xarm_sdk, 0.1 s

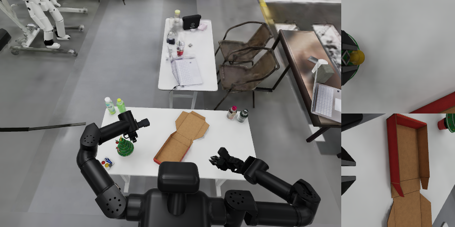R 343 -245 157, 41 58 -71, 82 -58 0, 15. L 474 287 142, 0 1 -100, -86 -51 -1, 23. Camera -103 28 1376, 55 1 -84, 3 -100 1
right.set_servo_cartesian([342.6, -244.7, 156.8, 179.9, -44.8, 54.8])
right.set_gripper_position(121)
left.set_servo_cartesian([474.3, 287.1, 142.5, -179.5, 0.5, -59.1])
left.set_gripper_position(182)

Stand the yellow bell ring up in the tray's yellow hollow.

right.set_servo_cartesian([342.4, -244.6, 156.9, 179.9, -44.9, 54.8])
right.set_gripper_position(126)
left.set_servo_cartesian([479.1, 270.9, 146.3, -179.5, 0.5, -56.7])
left.set_gripper_position(91)
